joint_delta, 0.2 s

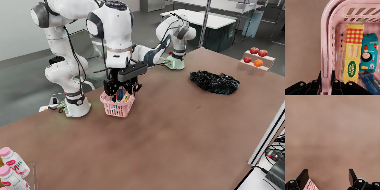R joints 1 -6 3 -104 0 97 4, 524 -476 424, -1 -1 -100, 3 -100 1, 79. L joints -55 53 -31 -66 26 112 -33, 217 -202 132, -1 0 -100, -80 -61 1, 18. Camera 1045 -793 886, -62 51 -60, 64 77 0

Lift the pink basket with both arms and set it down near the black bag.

R530387538317533585585488 L554438500389485550427501
